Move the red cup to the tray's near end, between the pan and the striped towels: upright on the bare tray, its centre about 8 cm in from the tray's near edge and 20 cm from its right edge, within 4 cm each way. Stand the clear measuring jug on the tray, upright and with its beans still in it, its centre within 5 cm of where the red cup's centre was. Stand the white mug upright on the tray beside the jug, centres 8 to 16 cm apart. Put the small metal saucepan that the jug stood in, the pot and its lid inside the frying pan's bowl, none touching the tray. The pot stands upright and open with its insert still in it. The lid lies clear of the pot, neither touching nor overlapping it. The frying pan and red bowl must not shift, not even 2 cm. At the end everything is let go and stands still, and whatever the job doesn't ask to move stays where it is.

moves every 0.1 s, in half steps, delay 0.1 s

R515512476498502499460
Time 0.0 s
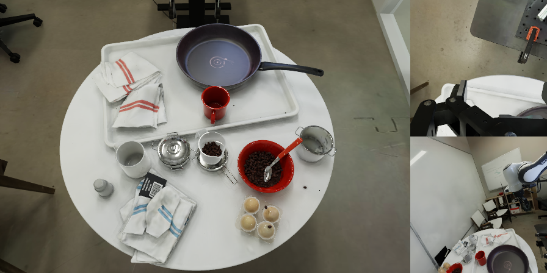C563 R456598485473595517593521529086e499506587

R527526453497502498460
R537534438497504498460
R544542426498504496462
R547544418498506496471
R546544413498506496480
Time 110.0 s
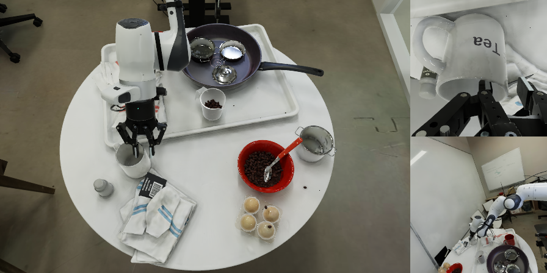C563 R458672324498581441600502499034e470580467

R499508484
R499506484
R495496484
R493488485
R493486490
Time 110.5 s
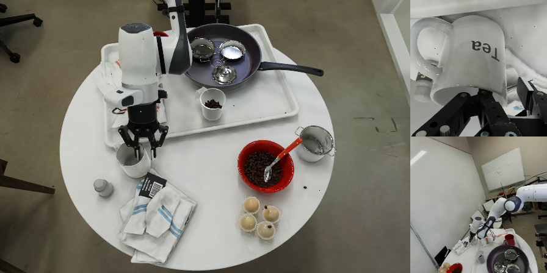C563 R458675323497580440600504501034e471584467

R495486494
R496488495
R500494500
hold
R502502504
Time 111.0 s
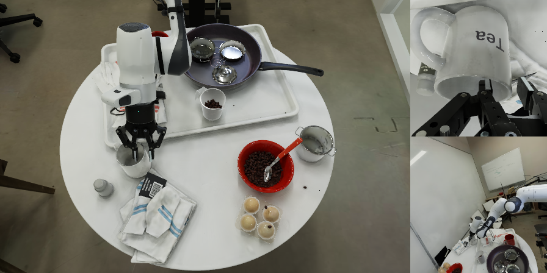C563 R458673321497579438600504500034e471585467

R502502504
R502502504
R502502504
hold
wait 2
R500500503501500498466
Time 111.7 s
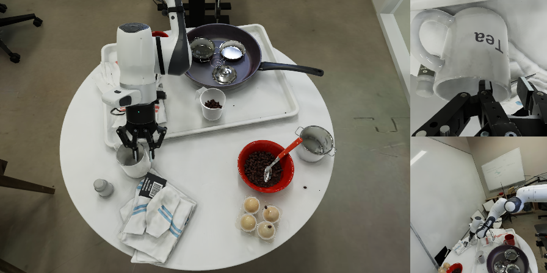C563 R458673322497579439600503500034e471585467

R500498503501500498466
R500498503500500500468
R499498502500500500478
R499498502500500500487
R499498502500500500490
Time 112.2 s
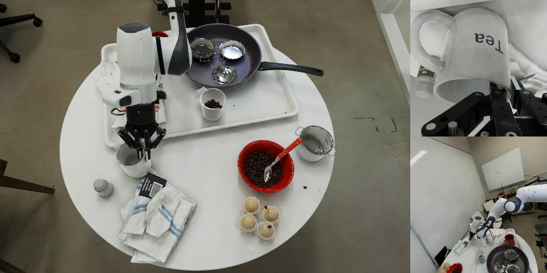C563 R458673322498579439600503500010e471585467

R499498502500500500490
R499498502500500500490
hold
hold
hold
hold
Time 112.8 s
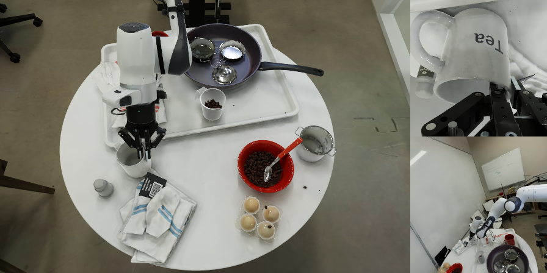C563 R458673322498580439600503500010e471584467

R497474500
R498450499
R498414499
R498384496
R500402497
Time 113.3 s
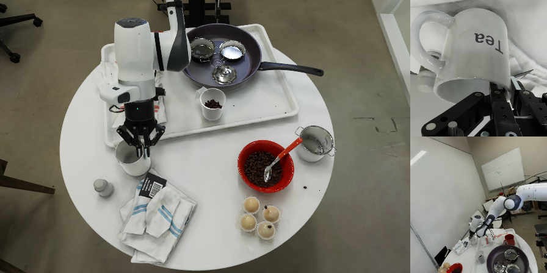C563 R458668322498580440600503501010e470580467

R500432500
R502468504
R504492505
R503498502
R501494498
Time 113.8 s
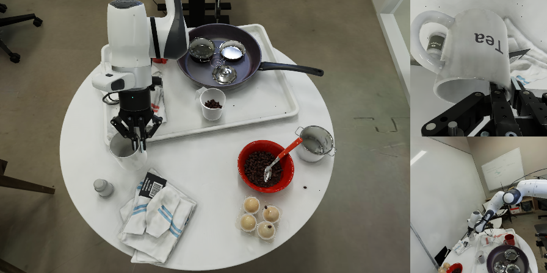C563 R458659322498580440600504502010e468570468

R499488494
R497486493
R499490494
R500494497
R500500497
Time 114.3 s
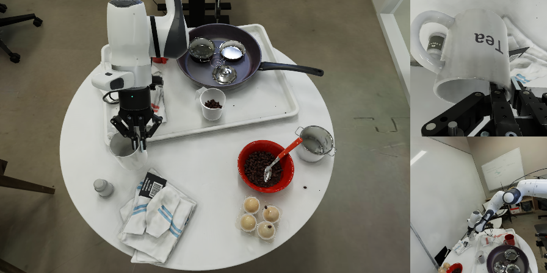C563 R458658322498579439600502500010e468570468

hold
hold
hold
hold
hold
hold
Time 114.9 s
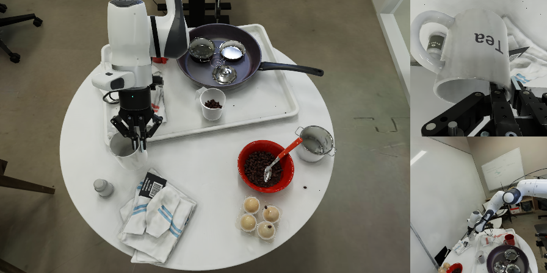C563 R458658322498579439600503500010e469569468

hold
R527480517500496500490
R556458536500492500490
R578450552500488500490
R588448566502488501490
R586454575503488500490
R564468569503490500490
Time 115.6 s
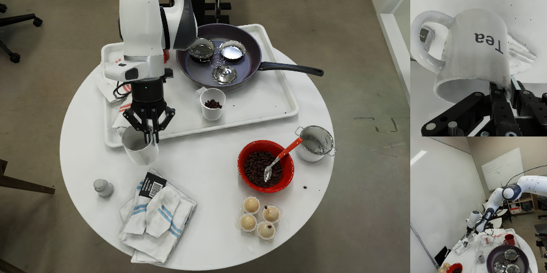C563 R468653325501579438600503505010e470560469

R560472571503490500490
R561474572502490501490
R572474575502490501490
R563476563502492501490
R567474564502490501490
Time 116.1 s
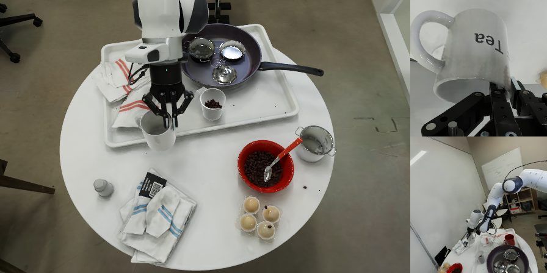C563 R480649335504579439599503511010e473547472

R569470565500490500490
R575470570500488500490
R561474559500490500490
R564474561500490500490
R569472562500490500490
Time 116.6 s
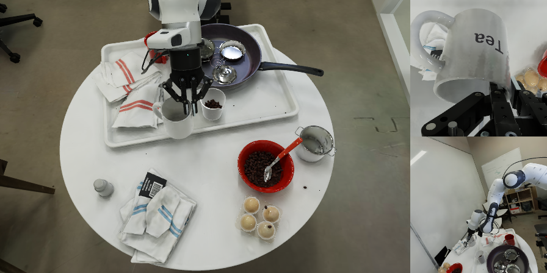C563 R492646344508580440599503517010e478538475

R578472566499490502490
R565474557500490500490
R568474559500490500490
R570474561498490499490
R576474565497488500490
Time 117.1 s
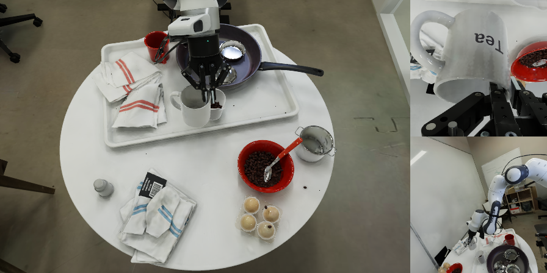C563 R505644352511580441598503522010e484531478

R563478556499490502490
R568480559500490500490
R571478559500490500490
R577480564497488500490
R563482556497490500490
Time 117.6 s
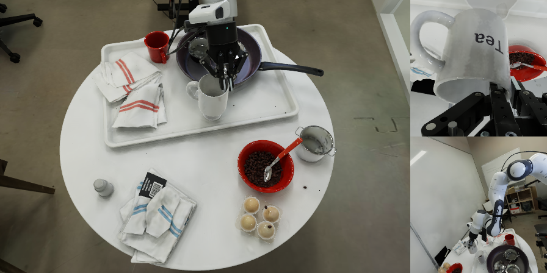C563 R517642361514580442596503527010e491526481

R568486557498490499490
R569488558498490499490
R576492562498490499490
R563492553498492499490
R564502554500492500490
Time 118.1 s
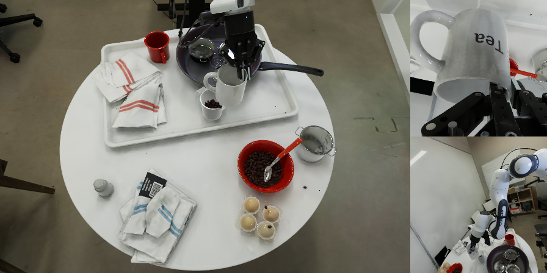C563 R530642370518580442594504533010e499522484

R566510553498490499490
R570520556498490499490
R556516546498492499490
R546538536498492499490
R534558525498490499490
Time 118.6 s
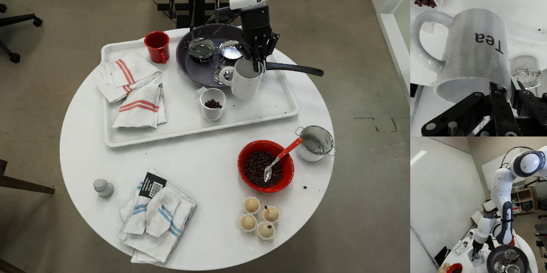C563 R542645379521580444592503538010e508522486

R528580520497488500490
R519570511497490500490
R516574502496490499490e508556459
R511568491494490501490e502556460
R511562485494490501490
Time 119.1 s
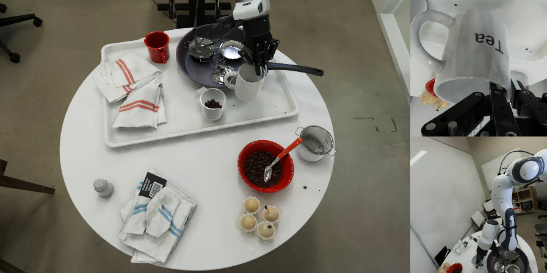C563 R545656384523581446591502542010e512527482

R510558483494492498490
R510550483494492498490
R509534481494494498490
R510528483494494498490
R511524485494494498490
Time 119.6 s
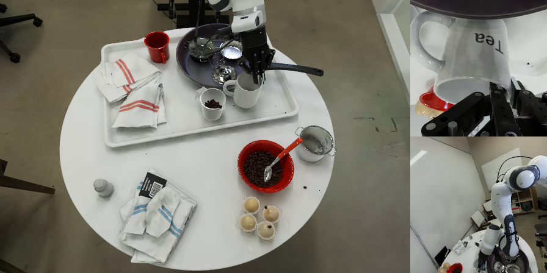C563 R545665384524581446590503544010e513534478

R511522485493494500490
R509524487496496499490
R509526487496496499490
R511526488496496499490
R511520488494496498490
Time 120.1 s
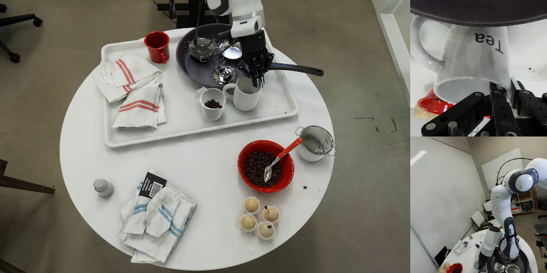C563 R545669383524581446590503544010e513537476

R511514488493496500490
R511510488493496500490
R510506490494496501490e490514490
R511506491494494501490e489512492
R511504491496494499490
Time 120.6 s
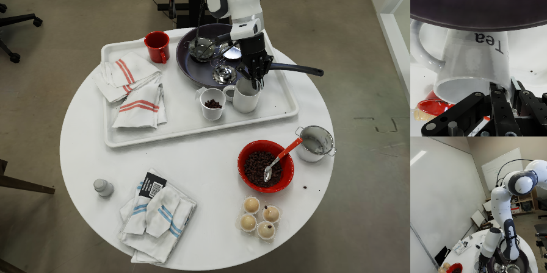C563 R545671383524580446590503544010e513539475

R506506495
R500504493
R496502495
hold
hold
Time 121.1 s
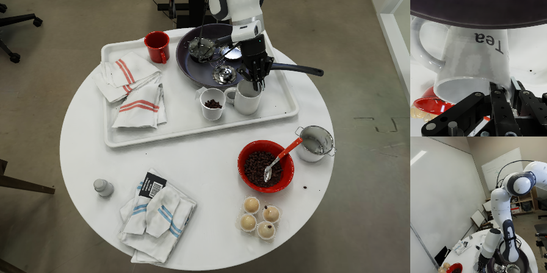C563 R545671382525579445589503546010e511540474

R504498501
R504498501
hold
hold
hold
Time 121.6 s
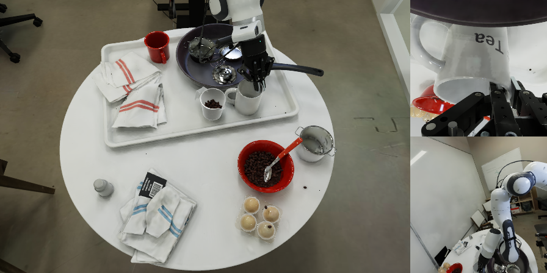C563 R546671382526579445589503546010e511540474

R499500502502502501540
R499500502502502501540
R500500503502500501540
R500502507502500501540
R499504509502500501540
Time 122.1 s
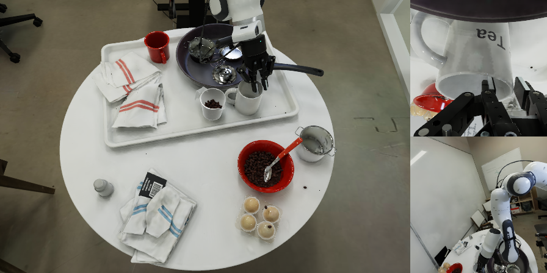C563 R546671381526579444589503546028e511540474

R499506509502500501540
R496506509502500501540
R494506508502500501533
R495504506502500501524
R496502505502500501516
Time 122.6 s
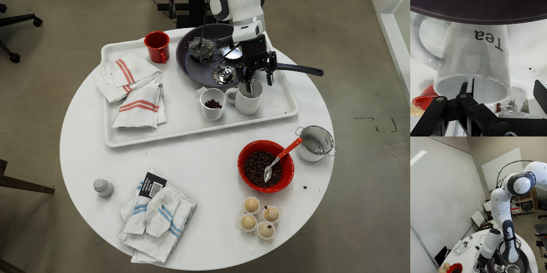C563 R546671382526579445589503546074e511540474

R499500502502500501507
hold
hold
hold
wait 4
R502464501
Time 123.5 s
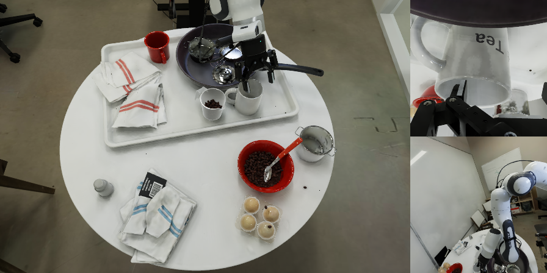C563 R546671382525580445589504546086e511539474

R503430502
R503394510
R505372521
R503364547
R502368568
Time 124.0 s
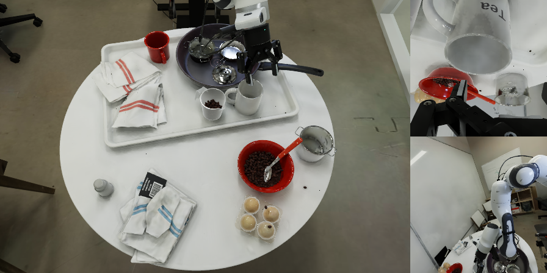C563 R546658381525579444589505546086e510530480

R499378590
R496386604
R498392612
R499394613
R499422586
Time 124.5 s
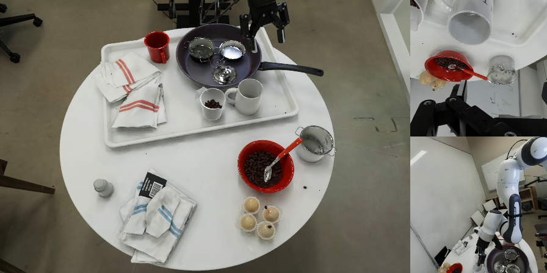C563 R547636393525579444589505546086e506512496

R500452557
R499478532
R501496513
R505502504
R506502499
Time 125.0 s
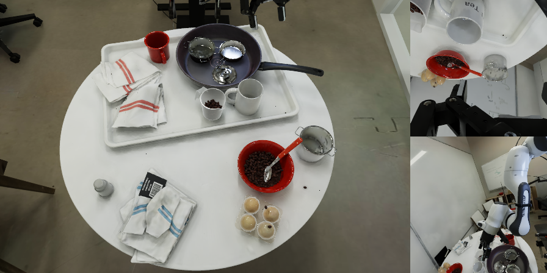C563 R546628403525580445589504546086e504504507

R505500496
R504500495
R502498494
R502498494
R500498493
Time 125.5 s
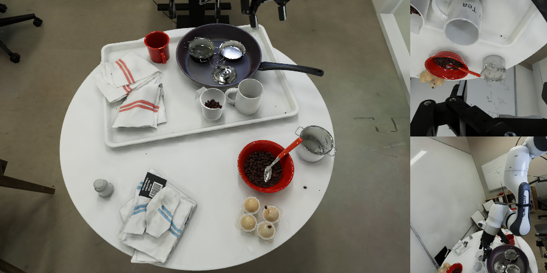C563 R546628403525580445589504546086e504504507

R502498494
R502500494
R504500495
R502502497
R501502498
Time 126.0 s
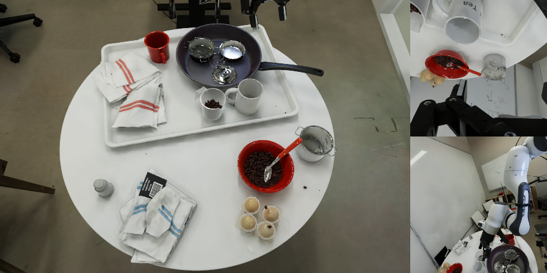C563 R546628402525580445589504546086e504504507

R501504498
R501504498
hold
hold
hold
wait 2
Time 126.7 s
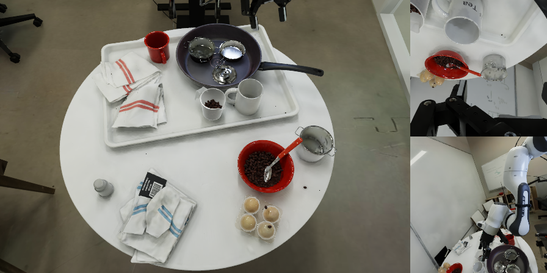C563 R546628402525580445589504546086e504504507

hold
hold
hold
hold
hold
